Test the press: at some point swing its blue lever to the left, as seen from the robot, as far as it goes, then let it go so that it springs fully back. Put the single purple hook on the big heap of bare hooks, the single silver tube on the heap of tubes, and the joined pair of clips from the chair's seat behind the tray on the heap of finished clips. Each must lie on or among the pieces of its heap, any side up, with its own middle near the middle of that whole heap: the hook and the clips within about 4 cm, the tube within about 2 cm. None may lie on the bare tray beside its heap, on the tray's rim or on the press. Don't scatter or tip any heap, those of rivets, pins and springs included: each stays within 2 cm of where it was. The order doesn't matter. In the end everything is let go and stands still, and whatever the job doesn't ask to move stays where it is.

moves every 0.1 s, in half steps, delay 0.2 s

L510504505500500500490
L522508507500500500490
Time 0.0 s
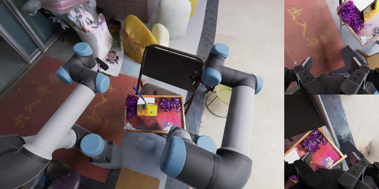C559 R578688369498600498574500433085 L424687373498600499574501432085

L532510512500500500490
L539514514
L543516515
L538516512
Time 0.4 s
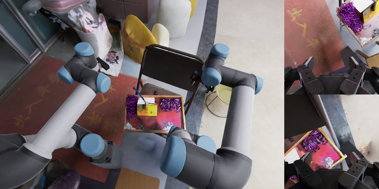C559 R578688369498600498574500433085 L426687374498600499573501432075

L538516512500502500485
L540518512500502500485
L541520514500502500485
L542520513
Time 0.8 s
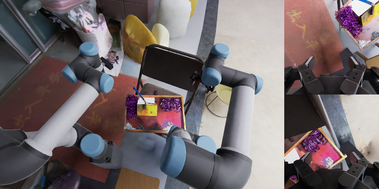C559 R578688369498600498574500433085 L431688376498600500573501432075

L545522514
L545522514
L545522514
L540520512
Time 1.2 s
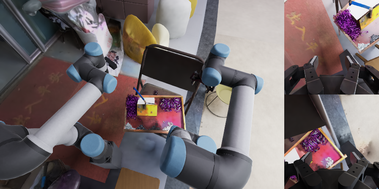C559 R578688369498600498574500433085 L436690378499600500573501432060

L540520512498500501486
L540520512498500501486
L542518513498500501486
L543518515
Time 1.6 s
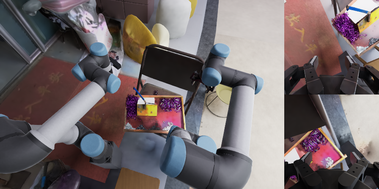C559 R578688369498600498574500433085 L441692380499600500573501432060

L545518514
L546518516
L546518516500502500500
L541516514
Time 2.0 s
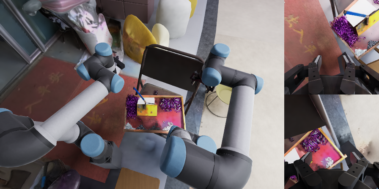C559 R578688369498600498574500433085 L446694381498600500573501431046

L541516514500502500486
L541516514500502500486
L543516515500500500486
L546516516
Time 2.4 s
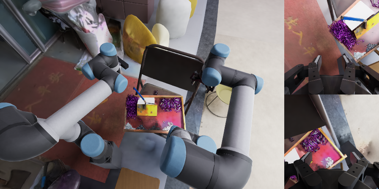C559 R578688369498600498574500433085 L451695383499600500572501431046

L546516516
L546516516
L546518516
L541516514
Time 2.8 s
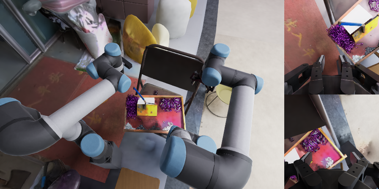C559 R578688369498600498574500433085 L456697385499600500572501431032

L541516514500502500485
L541516514500502500485
L543516515500502500485
L545516514
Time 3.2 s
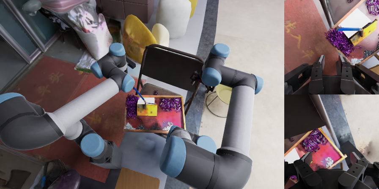C559 R578688369498600498574500433085 L461699387499600500572501431032

L546518516
L546518516
L546518516
L541516514
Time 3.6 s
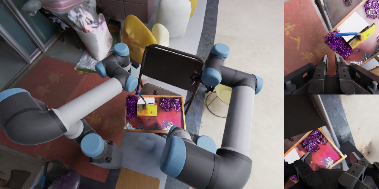C559 R578688369498600498574500433085 L466701389499600500572501430017

L541518514500502500488
L539522514500502500488
L539524514500502500488
L539528514
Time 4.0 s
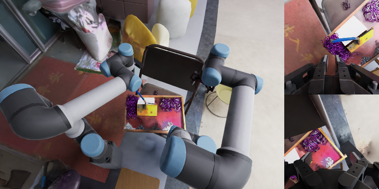C559 R578688369498600498574500433085 L470702390499600500572501430017

L541528514
L541530514
L541530515
L536526513
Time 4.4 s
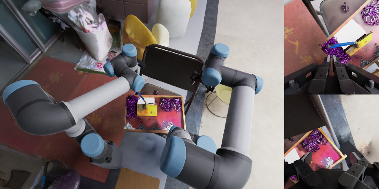C559 R578688369498600498574500433085 L476705392499600500571501430005

L530530513500500500490
L525534511
L522540509
L520544510
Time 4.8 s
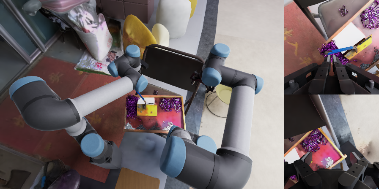C559 R578688369498600498574500433085 L480708394499600501571501430005

L520548508
L517546507
L516544505
L514542504
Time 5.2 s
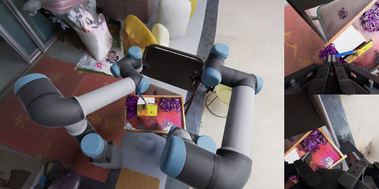C559 R578688369498600498574500433085 L482712396500600501571501430001

L511538502
L507536502
L504534501
L503532501
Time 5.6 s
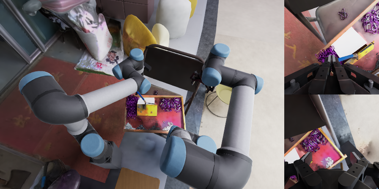C559 R578688369498600498574500433085 L484717397500600501571501430001

L502530499
L500528500
L499526498
L499524498
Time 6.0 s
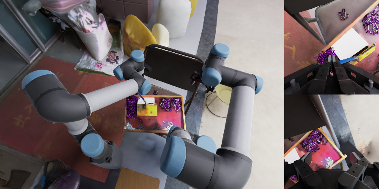C559 R578688369498600498574500433085 L485720397500600501571501430001

L499522498
L499522498
L499520498
L497520499
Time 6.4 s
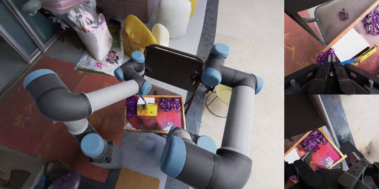C559 R578688369498600498574500433085 L485722398500600501571501430001

L497518497
L497516497
L497516497
L497516497
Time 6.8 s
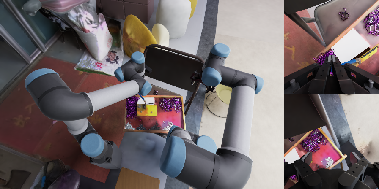C559 R578688369498600498574500433085 L486723398500600501571501430001

L497516499
L497516499
L497516499
L497516497
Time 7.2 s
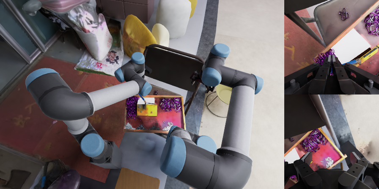C559 R578688369498600498574500433085 L486724398500600501571501430001

L497516497
L497516497
L497514497
L497512497
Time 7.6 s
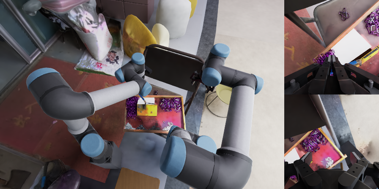C559 R578688369498600498574500433085 L486725398500600501571501430001

L497510497
L497508497
L497506497
L497504499
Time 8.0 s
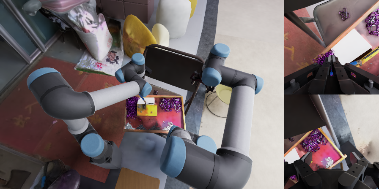C559 R578688369498600498574500433085 L486726398500600501571501430001

hold
hold
hold
hold
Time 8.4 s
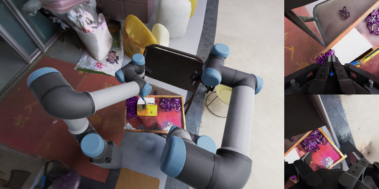C559 R578688369498600498574500433085 L486727398499600500571501430001

L489502493499496498499
L479502488499492498499
L469504483499488498499
L463504479501486497499
L459506480502480499499
L458508483502476499499
L457510485502472499499
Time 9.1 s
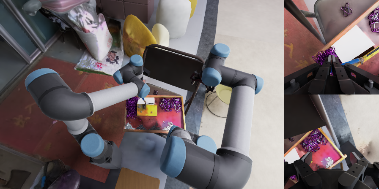C559 R578688369498600498574500433085 L483728396499600500573500432001

L458510487502470499499
L458512487502470499499
L459514485502468499499
L459514485501468497499
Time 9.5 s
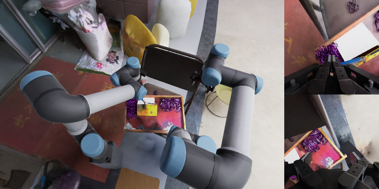C559 R578688369498600498574500433085 L477730394499600500580501441001

L461514484501470497499
L463516483501470497499
L464516483502472499499
L467516484502474499499
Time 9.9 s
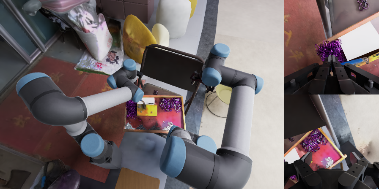C559 R578688369498600498574500433085 L473732392499600500587501450001

L470514485502476499499
L474512486502478499499
L480508490502484499499
L482508489502486499499
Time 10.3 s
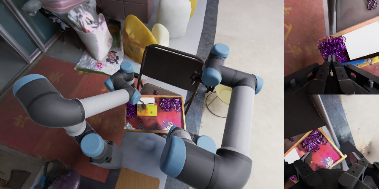C559 R578688369498600498574500433085 L468735389499600500592501461001

L484508491502486499499
L484508491502486499499
L486508490501486497499
L487506492501488497499
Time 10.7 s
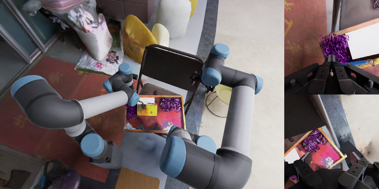C559 R578688369498600498574500433085 L466736388499600500594501466001

L489506493501490497499
L489504493500490500499
L492504494500492500499
L492502494500492500499
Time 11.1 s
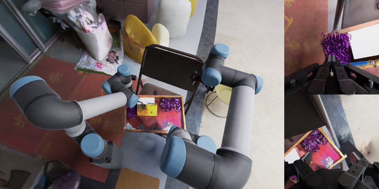C559 R578688369498600498574500433085 L465738386499600500596501471001

L492502494502492499499
L492502496502492499499
L492502496502494499499
L495500498502494499499
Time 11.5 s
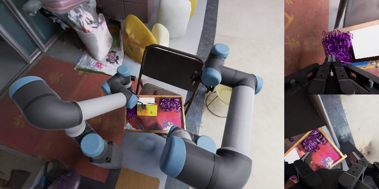C559 R578688369498600498574500433085 L464739386499600500597501474001

L495500498
L495500498501494497499
L495500498
L495500498
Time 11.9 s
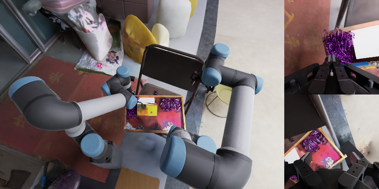C559 R578688369498600498574500433085 L463739385499600500597501477001

L495500498502494499499
L497500497
L497500497502494499499
L497500497
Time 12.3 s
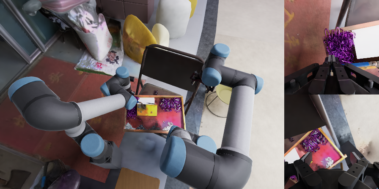C559 R578688369498600498574500433085 L462740384499600500598501478001

hold
hold
hold
hold
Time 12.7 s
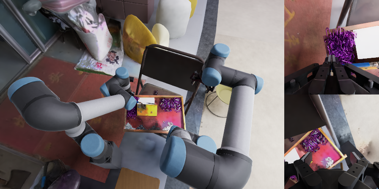C559 R578688369498600498574500433085 L462740384499600500598501480001

hold
L502490506
L504484511
L504472511
L503462509
L503460508
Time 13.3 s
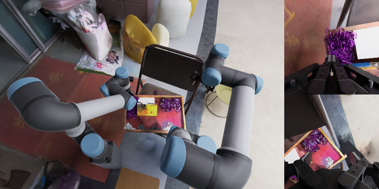C559 R578688369498600498574500433085 L462740384499600500598501481001

L504456499500494500499
L506456494500490500499
L506456487499484498499
L512466479499474498514
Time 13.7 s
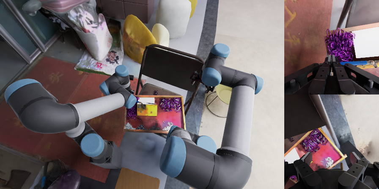C559 R578688369498600498574500433085 L462736385499600500598501481001

L515476470501464497507
L517486469502464499507
L517494464502458499513
L519500462500456500500
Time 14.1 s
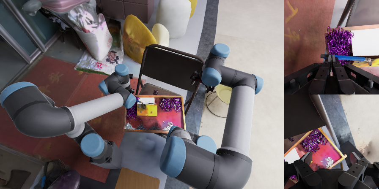C559 R578688369498600498574500433085 L462732382499600500600501491007

L516502465500460500505
L517502463500456500511
L516504461500454500506
L516504465500458500506
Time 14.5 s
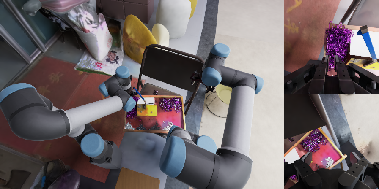C559 R578688369498600498574500433085 L464732378499600500600501509013

L517506463500458500510
L519510462500460500505
L521512461500460500505
L523516463500460500506
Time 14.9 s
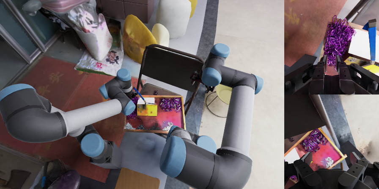C559 R578688369498600498574500433085 L466732374499600500596501527019

L524520464500462500500
L524522466502464499500
L524522466502466499500
L525524468502468499500
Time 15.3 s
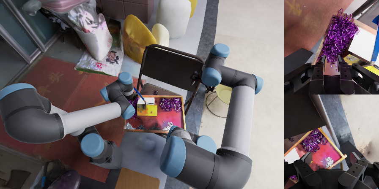C559 R578688369498600498574500433085 L468734370499600500591501541024

L525526468499470498500
L528528469499472498500
L528530469499472498500
L526530470500474500500
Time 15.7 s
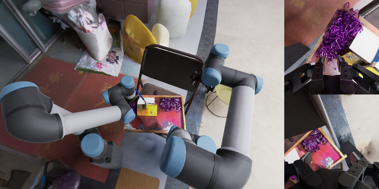C559 R578688369498600498574500433085 L471737365499600500584501554025

L526530470500474500500
L526532470500474500500
L526532470500474500500
L526532470500474500500
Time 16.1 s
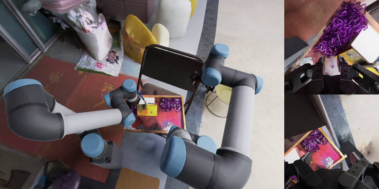C559 R578688369498600498574500433085 L474741361500600500577501564025

L526532470500474500500
L520524478500482500500
L518524479500482500500
L519522481500482500500
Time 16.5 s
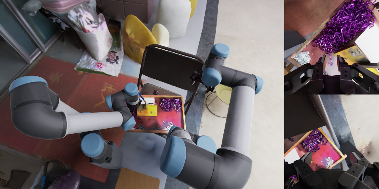C559 R578688369498600498574500433085 L477745358500600500570501572025

L518524479500482500500
L518524479500482500500
L519522481500484500500
L517520482500484500500
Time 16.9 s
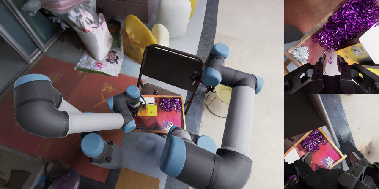C559 R578688369498600498574500433085 L479747355500600500564500577025

L516518484500486500500
L514516485500488500500
L511514488500490500500
L511512490500492500500
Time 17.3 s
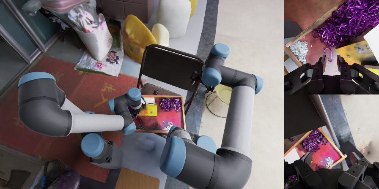C559 R578688369498600498574500433085 L480749353500600500559500581025

L509512490500492500500
L509512490500492500500
L509510490500492500500
L508510491500494500500
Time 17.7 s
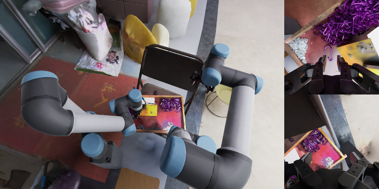C559 R578688369498600498574500433085 L482751352500600500555500583025

L508508493500494500500
L508508493
L506508494501494502500
L506508494
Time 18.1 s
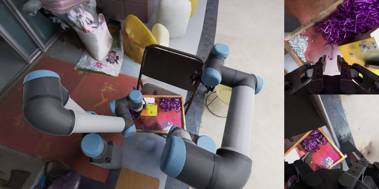C559 R578688369498600498574500433085 L482752351500600500553500585025

L506508494
L507506496500496500500
L507506496
L507506496500496500500
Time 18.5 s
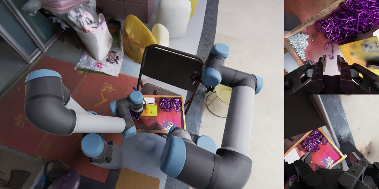C559 R578688369498600498574500433085 L483753350500600500551500586025

L507506496
L506506494500496500500
L506506494500496500500
L506506494500494500500
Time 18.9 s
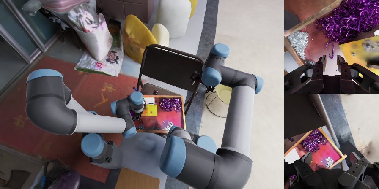C559 R578688369498600498574500433085 L484753350500600500549500587025

L505506496
L503504497
L504504499
hold
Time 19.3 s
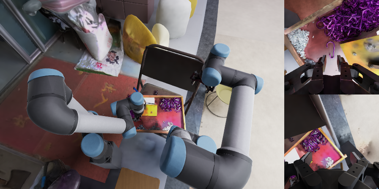C559 R578688369498600498574500433085 L484754349500600500548500588025

hold
hold
hold
hold
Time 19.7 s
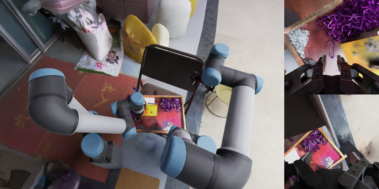C559 R578688369498600498574500433085 L484754349500600500547500588025

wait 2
L500504500500502500500
L498508501
L498514501500504500500
L496516499
L496518499
